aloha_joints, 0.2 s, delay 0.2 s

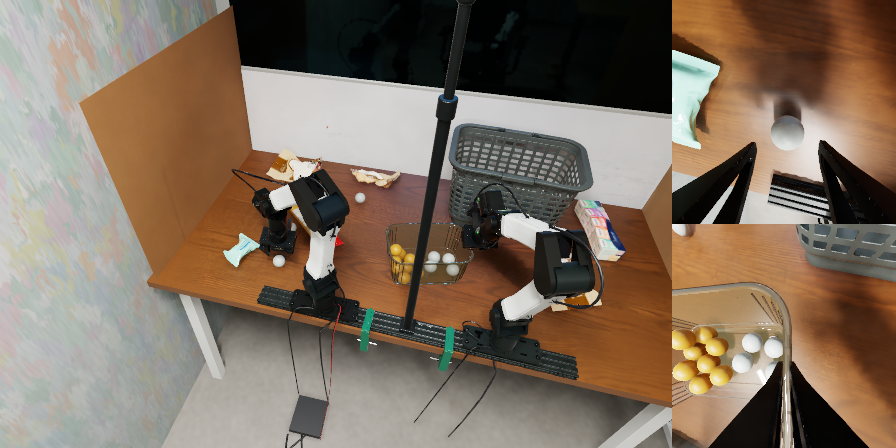R joints 20 71 41 -28 -5 7, 282 -136 122, 47 25 -85, 27 -95 -13, 7. L joints 51 83 42 -42 0 44, 146 442 57, 7 12 -99, 16 -98 -11, 60. Camera -691 41 1022, 71 18 -68, 25 -97 0
[0.895, 1.446, 0.736, -0.739, -0.005, 0.764, 0.61, 0.346, 1.231, 0.715, -0.497, -0.083, 0.122, 0.07]

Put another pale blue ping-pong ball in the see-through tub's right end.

[0.904, 1.505, 0.704, -0.657, -0.005, 0.780, 0.61, 0.345, 1.239, 0.719, -0.510, -0.081, 0.119, 0.00]
